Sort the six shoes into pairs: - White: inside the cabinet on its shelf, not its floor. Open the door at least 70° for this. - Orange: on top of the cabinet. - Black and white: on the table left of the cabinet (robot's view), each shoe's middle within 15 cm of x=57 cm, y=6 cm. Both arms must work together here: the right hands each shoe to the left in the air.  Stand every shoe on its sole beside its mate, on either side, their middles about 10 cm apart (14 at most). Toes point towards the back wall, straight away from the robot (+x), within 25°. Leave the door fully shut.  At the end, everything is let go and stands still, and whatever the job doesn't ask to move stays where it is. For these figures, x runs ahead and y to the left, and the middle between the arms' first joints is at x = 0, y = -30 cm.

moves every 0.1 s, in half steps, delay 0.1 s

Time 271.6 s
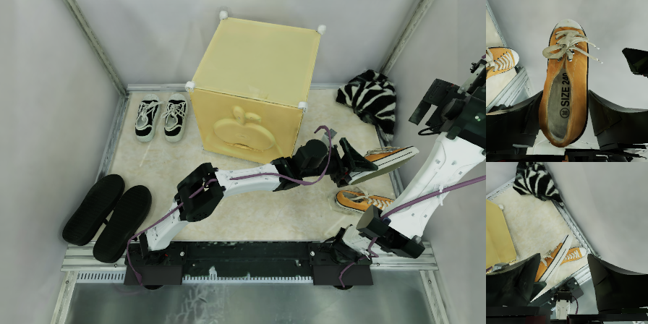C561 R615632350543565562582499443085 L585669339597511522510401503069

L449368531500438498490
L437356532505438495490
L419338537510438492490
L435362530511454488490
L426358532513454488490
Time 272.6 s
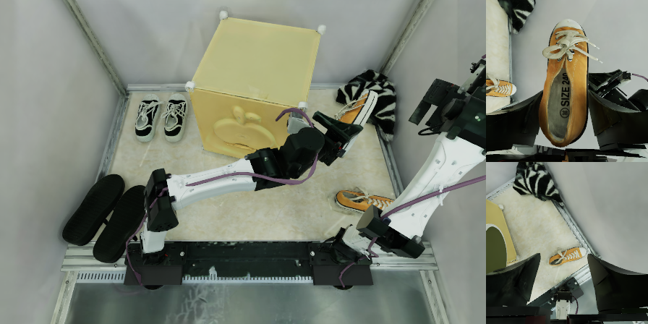C561 R615632350543565562582499443085 L562636350569511571512401504069

L392394550515458497490
L392402554515458499490
L394412553515462499490
L413430548512468500490
L415448551511468504490
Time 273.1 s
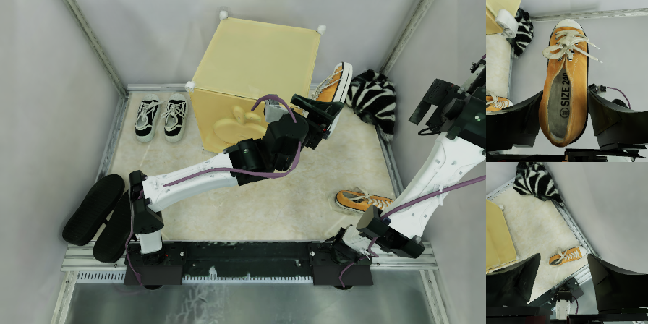C561 R615632350543565562582499443085 L546624357553507584512401501069

L416462553510466510490
L409472558509464514490
L426474547508472510490
L423478550508470512490
L421484552506468513490
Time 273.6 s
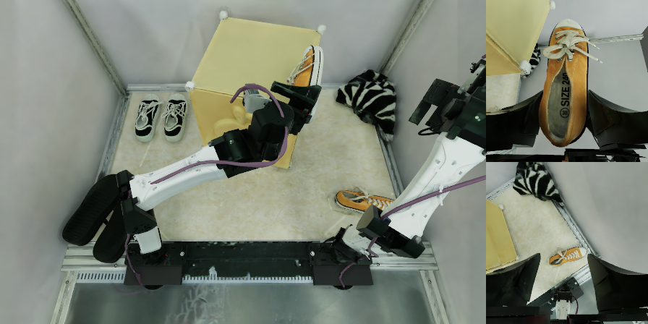C561 R615632350543565562582499443085 L534621366538507592518402500069

L415494557505466517490
L412504566504462521490
L413508571504460523490
L423508562502464523490
L436514565502470531490
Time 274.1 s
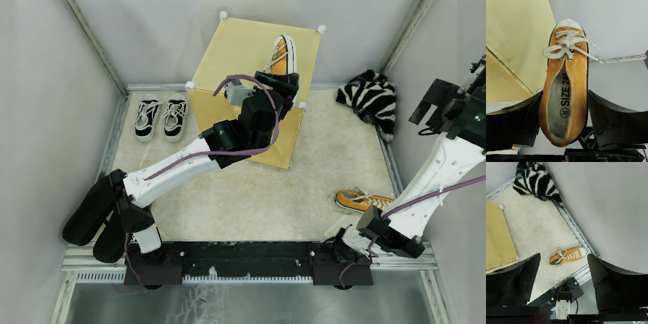C561 R615632350543565562582499443085 L520623377519509598528404504069

L445516571501474539490
L470518578501484549490
L494530584499492559490
L510546582497496569490
L518558577494500572490
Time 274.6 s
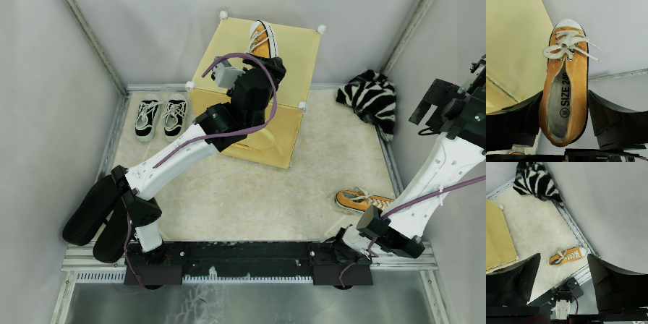C561 R615632350543565562582499443085 L512620390506510599547412506069

L514556564496502575490
L508548554496500573490
L502542543498498573490
L499536538500496571490
L499542536500496573490
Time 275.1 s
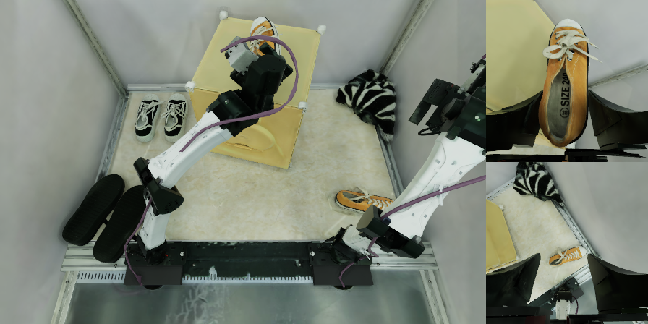C561 R615632350543565562582499443085 L514625398503512599576435506069

L497546538500494573490
L496544540500494571490
L496540540501494567490
L498540530501494559490
L502538523502494551490
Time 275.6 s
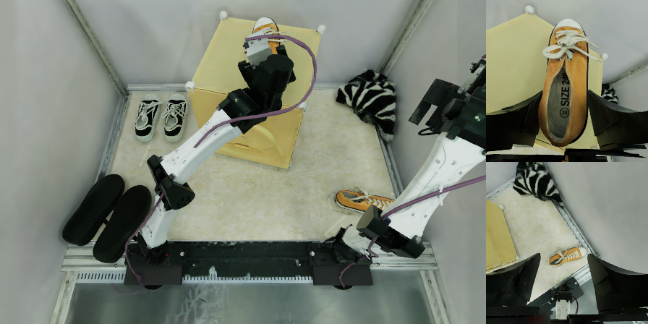C561 R615632350543565562582499443085 L515630402500512599594467504069

L503536517502494541490
L506534513501494535490
L506538511501494535490
L504540509501494539490
L508544510501496535490
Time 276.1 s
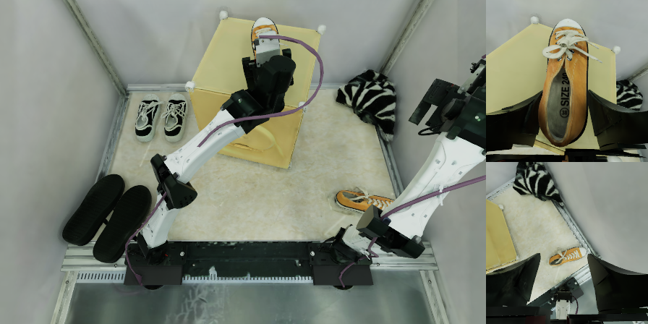C561 R615632350543565562582499443085 L513632403497510599599485505069

L509540506500496531490
L510528502502498521490
L508512500502498511490
L508506500503498507490
L507502497
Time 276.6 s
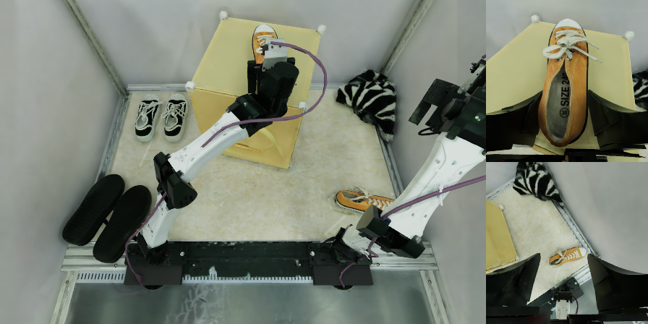C561 R615632350543565562582499443085 L513638405496511599600497505069

L509502498
L509502498
L509502498
L506504499
L504506501
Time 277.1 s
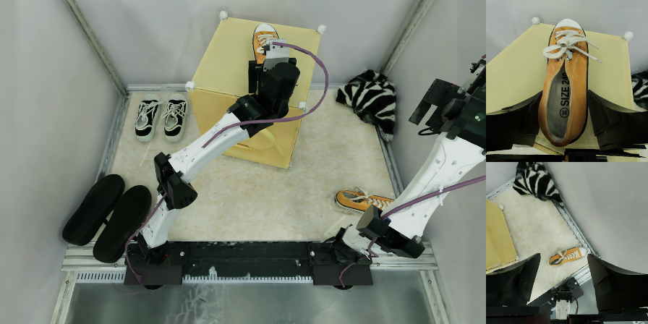C561 R615632350543565562582499443085 L514636404495510599600498505069

L503510505
L501512504
L503512505
L504514503
L504512503
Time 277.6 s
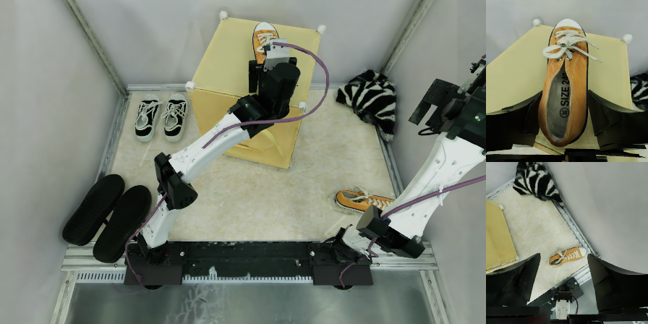C561 R615632350543565562582499443085 L514636404494509599600498506069

L502510502
L502506502
hold
hold
L498502500500500500518
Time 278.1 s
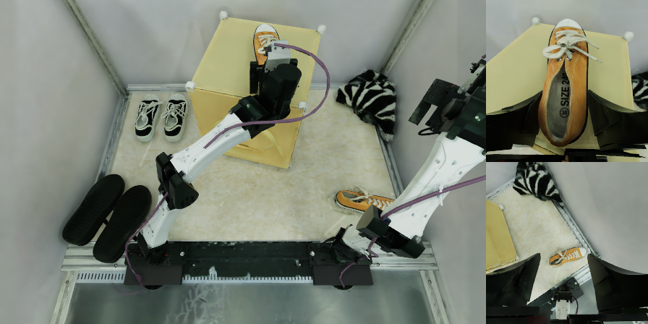C561 R615632350543565562582499443085 L515638404494510599600499506069

L498500500500500500518
L498504498497500504517
L495512493494500509500
L495502485492498509500
L494488476493498507500
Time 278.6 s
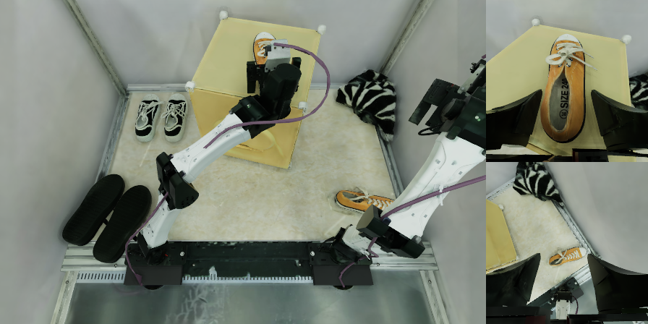C561 R615632350543565562582499443085 L515637404494509599600497506085

L493472452495498505500
L495476432495500505500
L497496422492500509500
L491494423493500507500
L479484433495498503500
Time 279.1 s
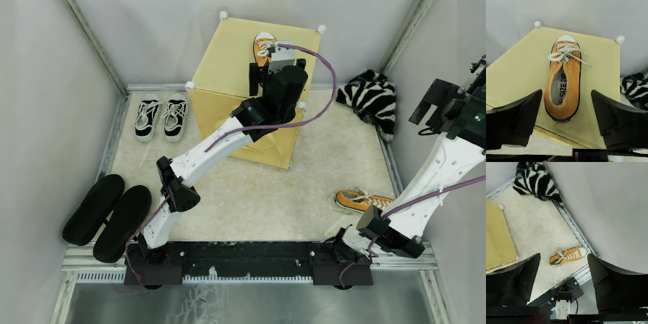C561 R615632350543565562582499443085 L517632395494509599600498506085

L472482446
L474490458495496503500
L481496464495498505500
L486502467495500507500
L486504467495502507500
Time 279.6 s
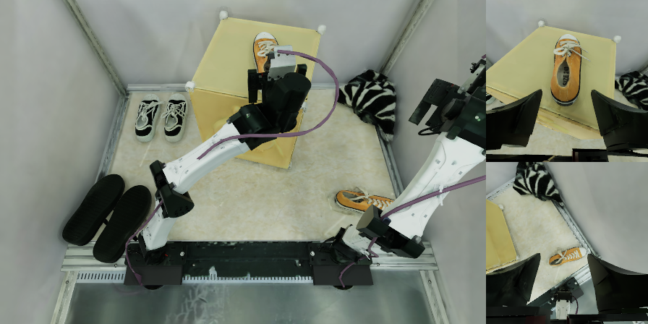C561 R615632350543565562582499443085 L516630388493509599600497507085

L484502466495502507500
L483498470495500505500
L486494479497500504500
L489496486497502504500
L488496489
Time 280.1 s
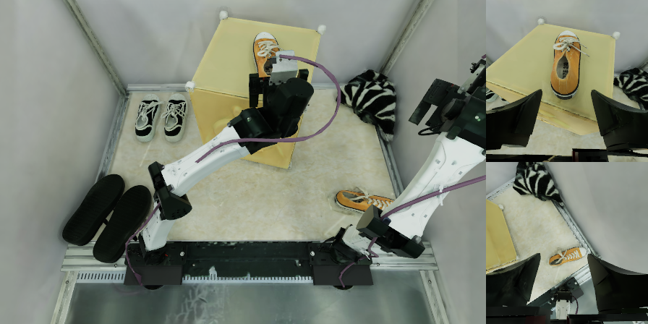C561 R615632350543565562582499443085 L516630386494509599600497506085

L488496489
L488496489
L488494489
L488494489
L490492490
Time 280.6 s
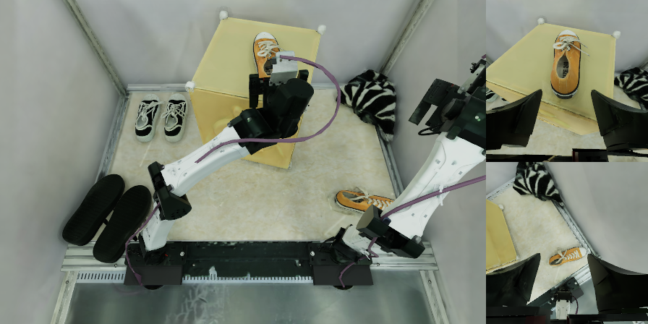C561 R615632350543565562582499443085 L515629385494509599600497506085

L491498492
L497504495497502506500
L505512497497502506500
L508512500
L508508500
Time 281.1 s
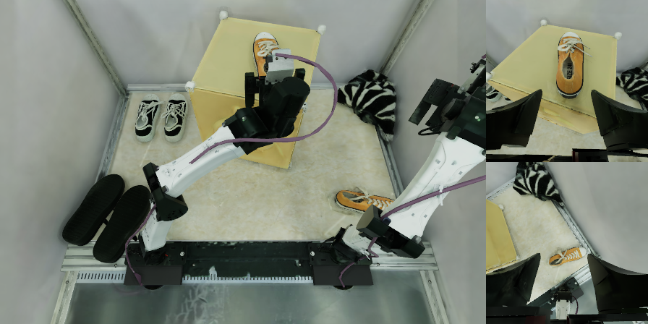C561 R615632350543565562582499443085 L513629384494510599600499506085

L508506502
L507506504
L507504504
L506504503
L506504503
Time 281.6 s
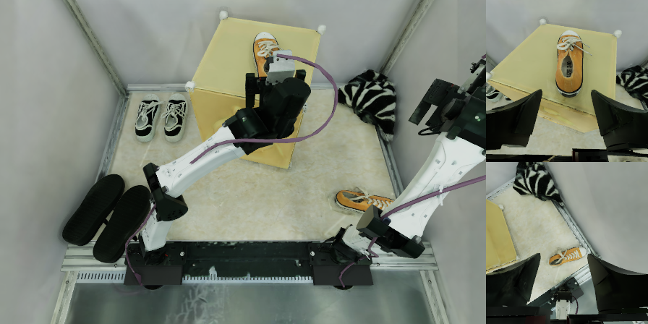C561 R615632350543565562582499443085 L514629384495510599600499505085

L506504503
L522498484500514500500
L539492465500526500500
L558494442502540500500
L561488426502548502500
L539472436505540497500
L536460442507538493500
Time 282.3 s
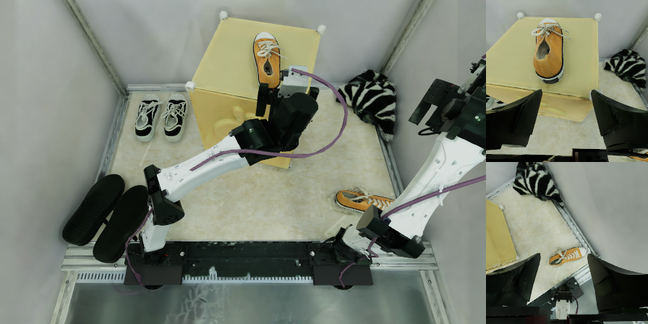C561 R615632350543565562582499443085 L526634374517514598598504482085

L539468445507538493500
L540480451507536495500
L553494447505540497500
L559498448505542497500
L552496453505540497500
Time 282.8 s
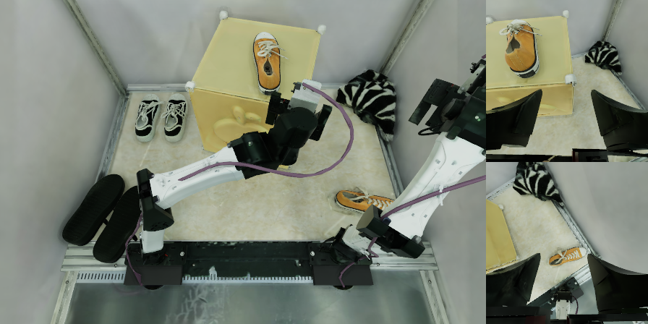C561 R615632350543565562582499443085 L535636366536514592593505463085

L554498454505542495500
L556502454505542493500
L553498457506540491500
L555506460506540491500
L558512463504542491500
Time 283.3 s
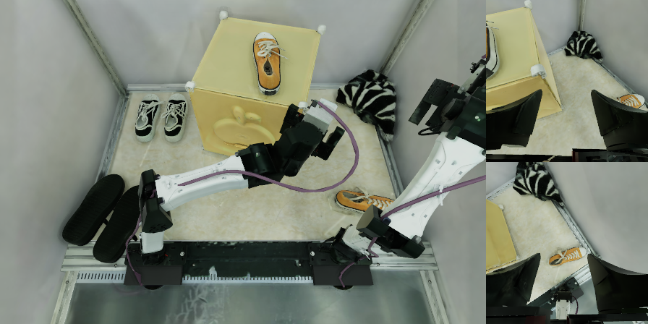C561 R615632350543565562582499443085 L548646358558517580580506440085

L558518466504542493500
L561526469502544492500
L564536474502546492500
L557538481502540492500
L560554483501542494500
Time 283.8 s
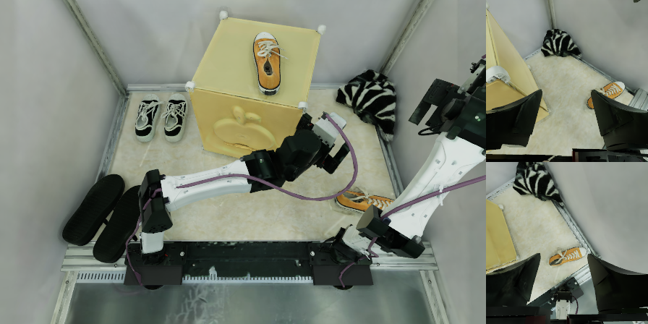C561 R615632350543565562582499443085 L557652351575517564564503423085

L560564487499542494500
L552556494499538494500
L550562496499540494500
L549562491499544494500
L542554492502540492500
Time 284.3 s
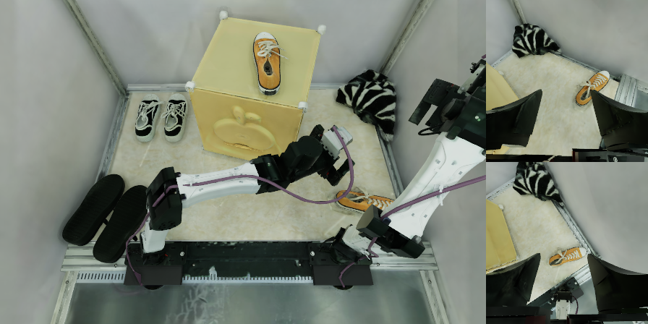C561 R615632350543565562582499443085 L567665347588519544545499410085

L540562492501542494500
L538568491502542492500
L534562492502540492500
L530570492504540493500
L526574491505542493500
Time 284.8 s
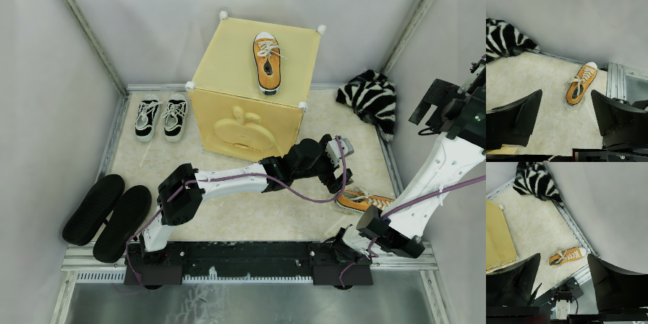C561 R615632350543565562582499443085 L574679344596520521523496403085

L524570490506542491500
L522576494508542491500
L522578494510544490500
L517566495512542490500
L515558497513538488500
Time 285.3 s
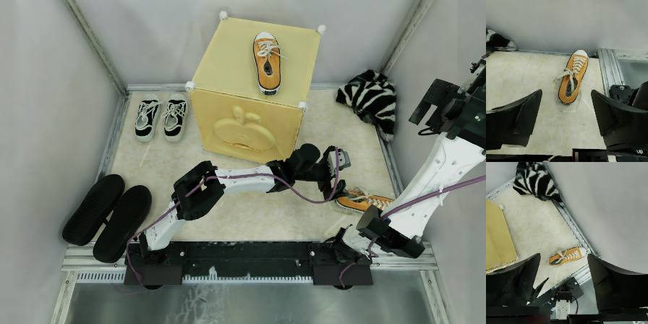C561 R615632350543565562582499443085 L578698341598521498499494400085

L512540500513534486500
L513520505514530482500
L513510509514526482500
L508502512514520482500
L506500513511516484500
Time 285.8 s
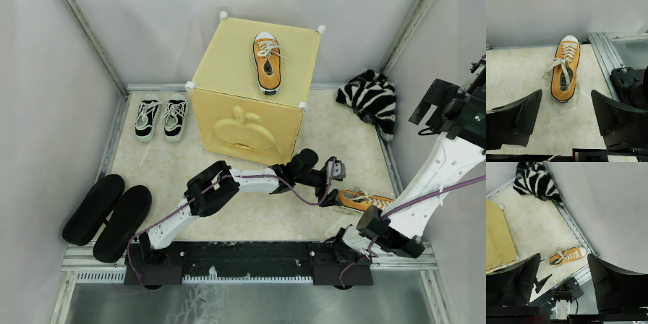C561 R615632350543565562582499443085 L580710339596520481482496402085

L503498515511514486500
L505496517511510488500
L504496521511508488500
L502498521508508489500
L502500521508508489500
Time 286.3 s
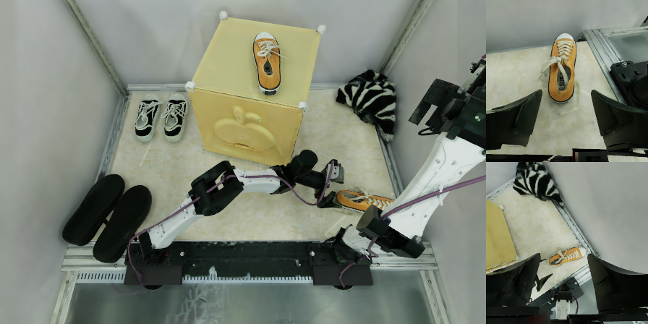C561 R615632350543565562582499443085 L581713338595519475475498403085

L502500521505504493500
L500498518505500495500
L500492518505500495500
L500488518505500493500
L500488518505500493500
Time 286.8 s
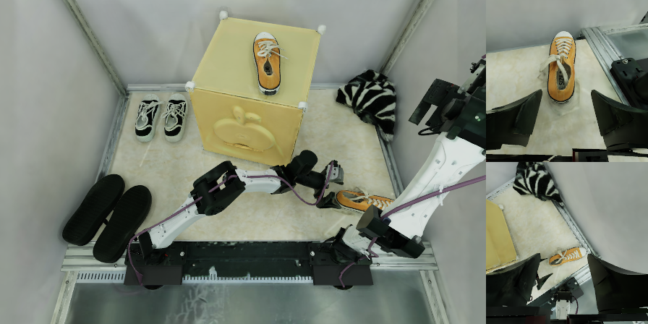C561 R615632350543565562582499443085 L581715338595519474474498403085

L500488518505500493500
L500488518505500493500
L501488516505500495500
L499492514503498494500
L498496508
hold
L498504498
